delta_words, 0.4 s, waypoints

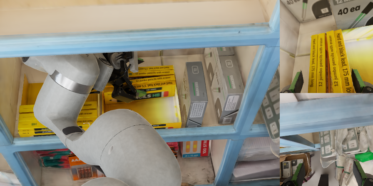R 347 634 468, 2 87 50, 100 -1 -3, 88. L 8 891 664, 72 65 25, 8 27 -96, 87. Camera 941, 0 82 57, 100 0 0

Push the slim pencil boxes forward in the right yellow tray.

L right 1 up 5 away 2 tipnear 16 cw 1 tipright 6 open 1
